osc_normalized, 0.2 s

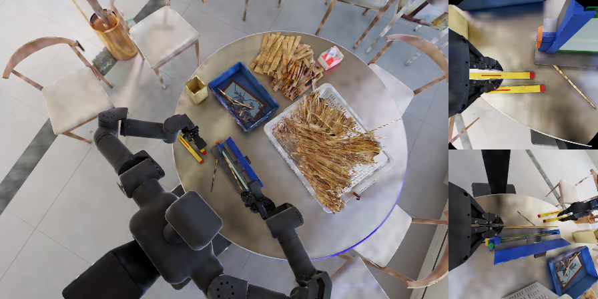R 284 -56 194, -11 46 -88, 97 -16 -20, 5. L 266 369 59, 0 1 -100, -100 1 0, 24. Camera 182 -24 1450, 13 16 -98, 78 -62 0

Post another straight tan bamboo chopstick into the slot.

[0.162, 0.143, -0.045, -0.171, -0.163, 0.058, 1.00, 0.000, 0.000, 0.000, 0.000, 0.000, 0.000, 0.55]
